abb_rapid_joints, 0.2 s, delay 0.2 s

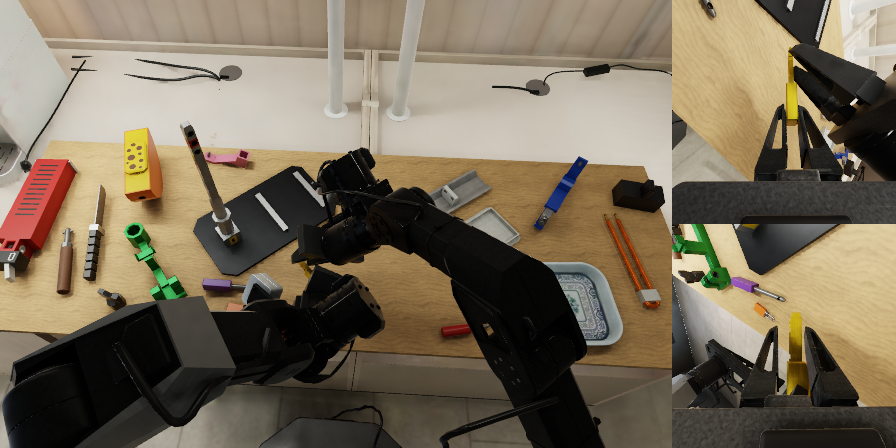R joints 39 144 -115 35 27 33, 367 70 135, 6 61 -79, 23 -78 -58, 22. L joints -56 123 -65 6 39 -119, 323 42 148, 74 6 -67, 64 -34 69, 10. Camera 40 -6 774, 53 4 -85, 7 -100 0
T_ROB_R: MoveAbsJ [39.4,144.0,-114.6,35.0,26.8,33.1], vmax, fine, tool0;
T_ROB_R: g_MoveTo 22.0;
T_ROB_L: MoveAbsJ [-55.7,122.6,-65.3,5.9,38.6,-118.8], vmax, fine, tool0;
T_ROB_L: g_MoveTo 9.7;

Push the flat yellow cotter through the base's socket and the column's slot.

T_ROB_R: MoveAbsJ [36.8,138.3,-111.2,39.1,27.6,30.5], vmax, fine, tool0;
T_ROB_R: g_MoveTo 22.9;
T_ROB_L: g_MoveTo 0.0;
